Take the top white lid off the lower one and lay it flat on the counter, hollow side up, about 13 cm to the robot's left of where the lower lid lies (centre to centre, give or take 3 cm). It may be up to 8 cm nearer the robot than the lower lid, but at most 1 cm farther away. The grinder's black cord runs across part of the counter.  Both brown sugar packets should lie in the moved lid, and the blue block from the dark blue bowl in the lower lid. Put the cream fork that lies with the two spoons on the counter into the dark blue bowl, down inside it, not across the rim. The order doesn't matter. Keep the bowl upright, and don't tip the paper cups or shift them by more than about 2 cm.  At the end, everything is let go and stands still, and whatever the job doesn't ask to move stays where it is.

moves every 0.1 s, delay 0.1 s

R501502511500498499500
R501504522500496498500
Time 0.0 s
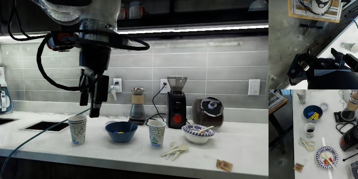C506 R469527338484599503443488581088e372438288

R503508548500492497500
R505512570500489495500
R506514587500487495500
R508515595500487495500
R510515599500487495500
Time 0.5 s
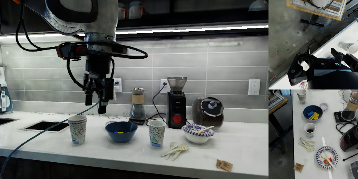C506 R469531360491600501430493571088e380437293

R512515600500487496500
R511515600501487497500
R510515601501488497500
R508516601501488497500
R506516601500488497500
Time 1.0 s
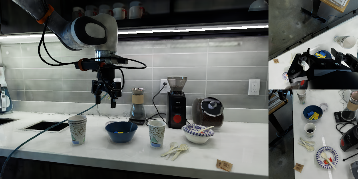C506 R470537394497600501418497557088e395435308

R504516600499488497500
R503516601499489497500
R501516601499489498500
R500517602499490499500
R498517600499491499500
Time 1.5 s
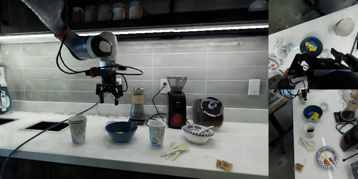C506 R467542429500600501409499542088e410440327

R496517597499491500500
R497514579498493500500
R499510563498495500500
R503505539497498500500
R506500521
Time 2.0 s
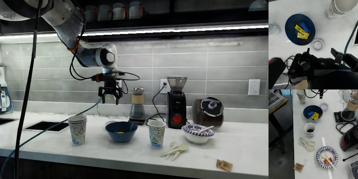C506 R464549456500600502405499532088e420451345

R506496510
R505494504
R503494502
R502495500
R501497501
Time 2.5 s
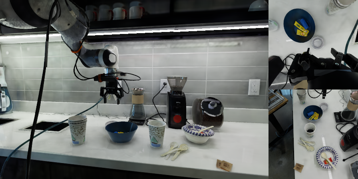C506 R465548458500600501405500532088e422454348

hold
hold
hold
hold
hold
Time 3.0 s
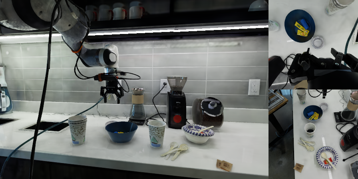C506 R466548459500600499406500533088e422455349

hold
hold
R500502501500494500460
R500504502500489500460
R501510506501476500460
R502515510501465501460
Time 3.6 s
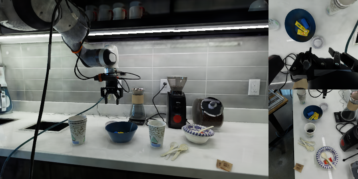C506 R465548459501600499403501525064e423456350

R504520513501457501470
R506523516501453501480
R507524518502451501490
R507524520502449502500
R507523521503449502500
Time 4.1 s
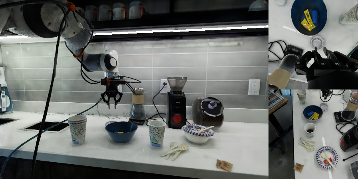C506 R465556462501600497404500471033e426460353

R507522522503449502500
R507522522503449502500
R506522523503448502500
R506523522503451502500
R505524521503454502500
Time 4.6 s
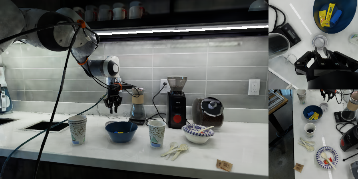C506 R466564467501600497439498421033e430468358

R504531518503464502500
R503538515504473502500
R502536513504483502500
R502531511504490502500
R502523510504494501500
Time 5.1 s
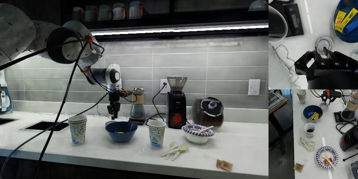C506 R467575469501600496465497407033e433474361

R502517509504495501500
R502510509505496501500
R502505508504496501500
R502502508504496500500
R502501508504496500500
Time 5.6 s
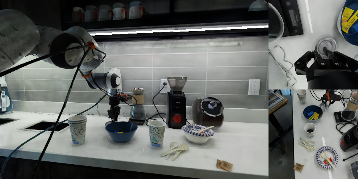C506 R467580470500600496466497406033e434477362

R501501507504496500500
R501501507504497501500
R500501505503497501500
R500501503
R499501501
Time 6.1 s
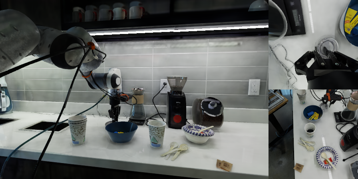C506 R468580472501600499469499405033e435478362

R498501500
R497500499
R497500499
R497499499
R498500499
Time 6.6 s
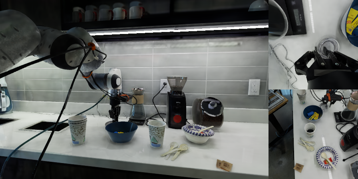C506 R468580472500600500470500405033e435478362

R498500498
R499500498
hold
hold
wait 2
R500498500500500499466
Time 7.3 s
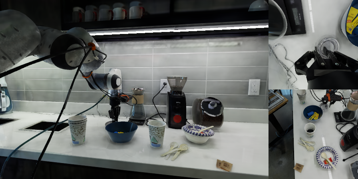C506 R468581472499600500469500405033e435478362

R500498499500500499466
R500498499500500499470
R500498499500500499481
R500498499500500500490
R500499499500500500490
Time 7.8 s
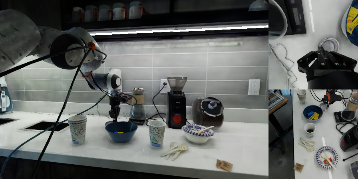C506 R467581472499600500470500405010e435478362

R500500499500500500490
hold
hold
hold
hold
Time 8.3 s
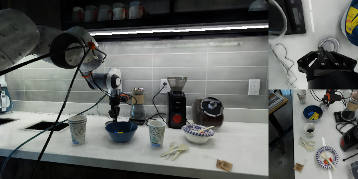C506 R467580472500600500470500405010e435477362

R501489500
R500478500
R499473502500505501490
R497472502500510502490
R495481505500522505490
R494491509499533507490
R493499513499542510490
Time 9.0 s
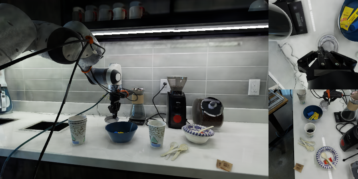C506 R466572474497600505455503411010e434474361

R493504516499547511490
R490508519498549512490
R488511522497550513490
R486514523497550513490
R485515524496550514490
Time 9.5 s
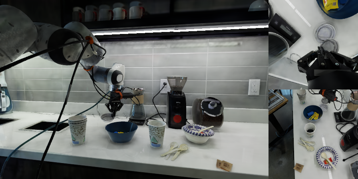C506 R463572478484598510413491451009e434476362

R484516524495549514490
R483516524495548514490
R485515521495540511490
R488513518496532509490
R492510514497520505490
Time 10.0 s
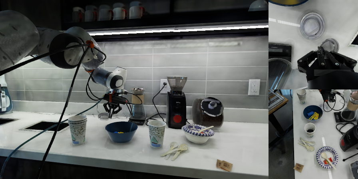C506 R457576483474595517404474503009e434478363

R496508510498512502490
R498507507498506501490
R498507506498504500490
R498507506498503500490
R498507506
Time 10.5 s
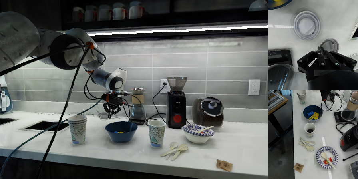C506 R456576484474595518405471511009e433479364

R498506506
R499504506
R501502504
R502500502
R502499499
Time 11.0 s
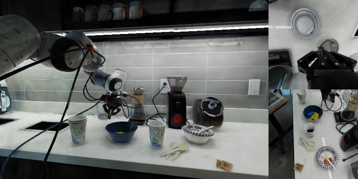C506 R456578486474595518405472514009e433481366

R501499498
R499499497
R499499497
R499499497
R499500498
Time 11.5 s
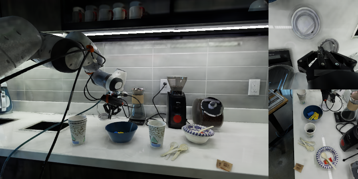C506 R456578486474595517405472514009e433482366

R499500498
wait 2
R500506498
R499513498
R499519498
R499524498
R500519499
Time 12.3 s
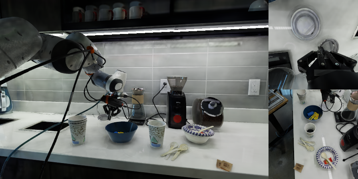C506 R455581485473595516405471514009e433482366

R502512501
R503506503503499498518
R504502504503499498518
R504502504503499498518
R504502503503499498508
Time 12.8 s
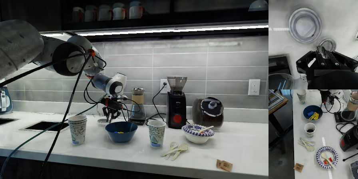C506 R455584484472595515406470515024e433484367

R503502502502499498500
R502503500
R501502499
hold
hold
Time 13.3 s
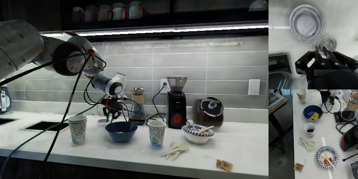C506 R456584485474595517405471513028e433484367

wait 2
R503489497
R506478496
R512460489
R516444481499498500500
R521440459497493499517
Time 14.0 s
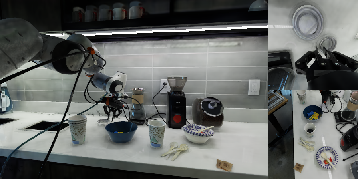C506 R458580486475595519405473513028e433481365

R522442440495488498517
R523453421493484497513
R522463409491480496500
R521475402490479496500
R519483400490479496500
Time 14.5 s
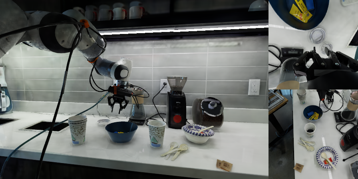C506 R472561463479597510402480496044e434466353

R518495402491480497500
R517504405492482497500
R511510421494486498500
R507511438495490499500
R501506463498494499500
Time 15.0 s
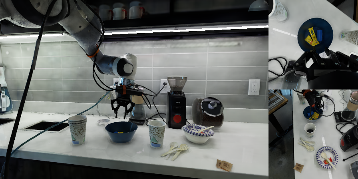C506 R480563435482598498404482479044e432455342

R497502481499496499500
R495498493
R496496498
R497495499
R497495500
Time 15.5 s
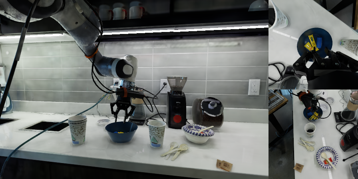C506 R480565428483598495405482476044e431453339

R497496500
R497497501
R498499501
hold
hold
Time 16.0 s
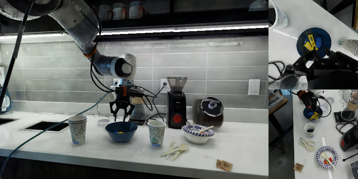C506 R479563428483598495405483475044e430452338

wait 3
R500509500
R498519499
R494537498
R492552497500499500500
R492554498
R493549499
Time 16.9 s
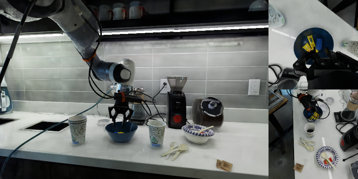C506 R477574427484599496405483474044e432453339

R495537501
R497528502
R499517503
R500509503
R501505503
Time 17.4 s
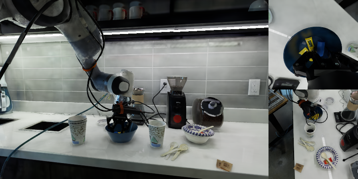C506 R476584426483598496405483473044e434456341

R500506503
R500506503499501500460
R500506503499501500460
R500506502499501500460
R500506502499501500470
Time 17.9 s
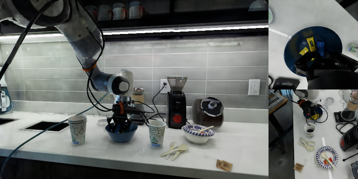C506 R476584427484599496405483473029e434456341

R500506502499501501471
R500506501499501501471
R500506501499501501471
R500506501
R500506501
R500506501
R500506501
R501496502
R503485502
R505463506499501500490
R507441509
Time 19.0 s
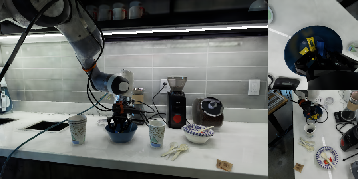C506 R476583427484599496405484473029e434456341

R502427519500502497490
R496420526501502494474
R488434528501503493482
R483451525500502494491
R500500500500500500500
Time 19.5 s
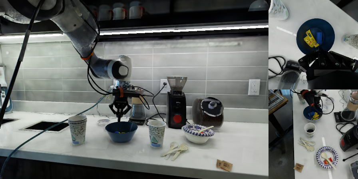C506 R477562438491600499404491475000e429453341

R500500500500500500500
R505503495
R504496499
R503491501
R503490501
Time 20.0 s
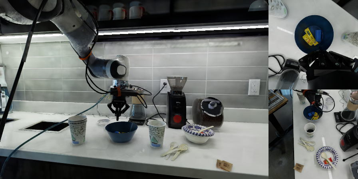C506 R476565438491600498403490476000e428453342

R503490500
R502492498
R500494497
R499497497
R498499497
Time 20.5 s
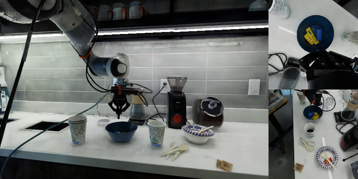C506 R477562439492600500403492476000e428453341

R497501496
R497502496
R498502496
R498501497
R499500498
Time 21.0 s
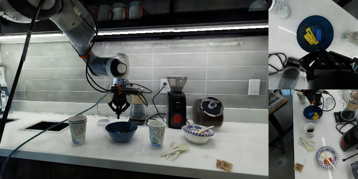C506 R477563439491600500404491475000e428452341

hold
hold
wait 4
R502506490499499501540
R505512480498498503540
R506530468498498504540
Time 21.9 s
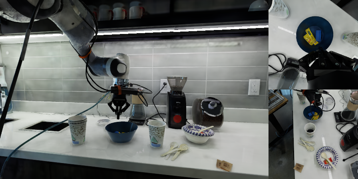C506 R477563437491600498404490474013e429452340

R507544461498497505531
R502550471499498504521
R499551485501499502512
R498544499
R498538506
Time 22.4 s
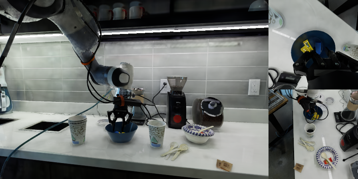C506 R477578424485599493405484472044e431453339

R501526509503500499500
R504516509503500498500
R505510509502500498500
R505507509502500498500
R505506508
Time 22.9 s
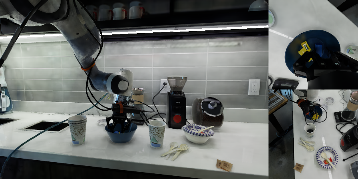C506 R476583424485599494405484472044e433455340

R505506508
R505506507
R503506506
R503504504
R502502503
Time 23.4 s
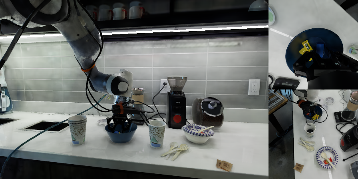C506 R477585426486599496405486472044e433456341

R502499502
R502498502
R501498501
hold
hold
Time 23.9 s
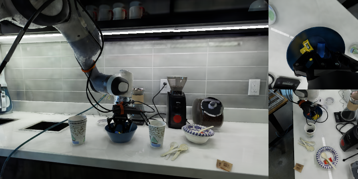C506 R477584426487599496405486472044e433456342

hold
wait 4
R499500499500500500460
R499500499500500500460
R500499499500500500460
R500499499500500500470
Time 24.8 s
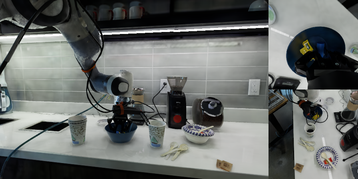C506 R477585426487599496405486472030e433456342

R500499499500500500470
R500499499500500500470
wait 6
R501489499
R502478500
R504458503
R504440506
R498431519501500497490
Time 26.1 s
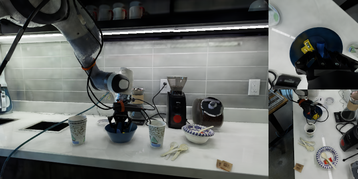C506 R479578427488599495405487472030e431454341

R490428531503501495490
R476444550503501493490
R465461564503502491490
R461489572502502492490
R461511574501502494490
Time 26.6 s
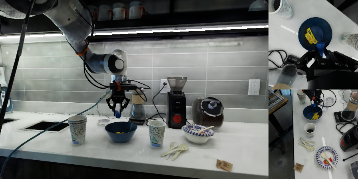C506 R472556443498600499405497470030e425452342

R472524563501502497490
R483530551
R496524534500503501490
R503515522501503501490
R505506514501503500490
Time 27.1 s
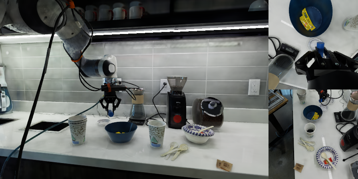C506 R463563459500600499405499469030e425457351

R503501510501503500490
R502500507
R501500506
R500502505
R499503503
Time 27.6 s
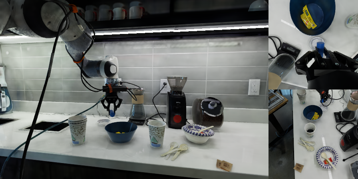C506 R465563460500600501404500471030e426459352

R498503502
R499501501
hold
hold
hold
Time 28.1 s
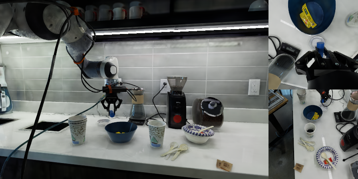C506 R464564461499600500404500472030e426460353

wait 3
R500509499
R500517499
R501534499
R501548500
R501552502
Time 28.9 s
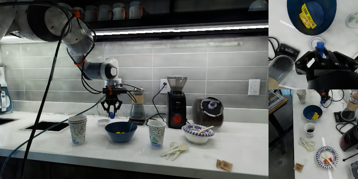C506 R464569460499600498404499472030e427462355

R501551504
R500540504
R500530504
R501516504503500499490
R501507504503500498490
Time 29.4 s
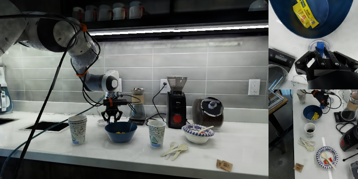C506 R464584460498600497404498471030e430468358

R501502504503501498514
R501501503503501498510
R501501503503500499510
R501501503
hold
